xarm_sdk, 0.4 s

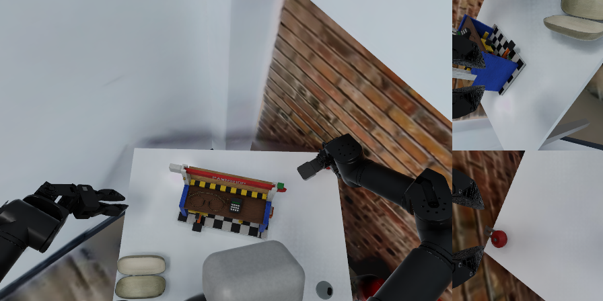R 538 -362 100, 18 -27 -95, 88 48 3, 55. L 350 350 225, 21 -56 -80, 84 52 -15, 24. Camera 75 47 1248, 41 -1 -91, 1 -100 2
right.set_servo_cartesian([538.3, -362.3, 99.6, 178.2, 18.8, 118.0])
right.set_gripper_position(509)
left.set_servo_cartesian([350.4, 349.9, 225.1, -169.6, 35.5, 127.9])
left.set_gripper_position(224)

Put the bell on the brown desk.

right.set_servo_cartesian([567.5, -362.9, 79.9, 179.2, 16.3, 101.3])
right.set_gripper_position(512)
left.set_servo_cartesian([350.6, 349.8, 225.3, -169.6, 35.5, 127.9])
left.set_gripper_position(235)
